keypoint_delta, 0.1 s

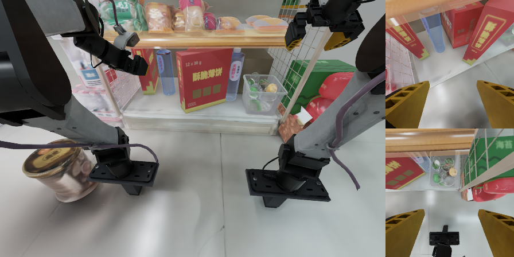R 338 103 470, 6 88 47, 99 -1 -11, 94. L -216 183 546, 37 67 65, 87 0 -50, 83. Camera 422, -2 66 75, 100 2 0

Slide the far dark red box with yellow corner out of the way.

L504528507530470479561471508
